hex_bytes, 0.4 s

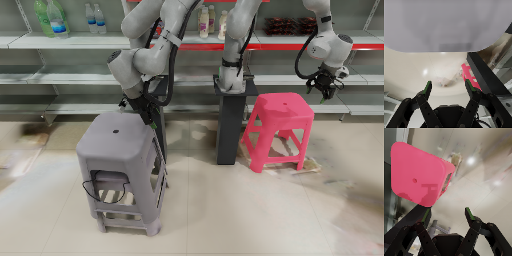R 677 703 1093, -4 99 10, 50 10 -86, 86. L -166 667 844, 37 93 0, 3 -2 100, 86. Camera 1349, 0 64 77, 100 0 0

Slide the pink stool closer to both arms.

C6A4F294F8398436D10005FB842B487CD78C7AF000
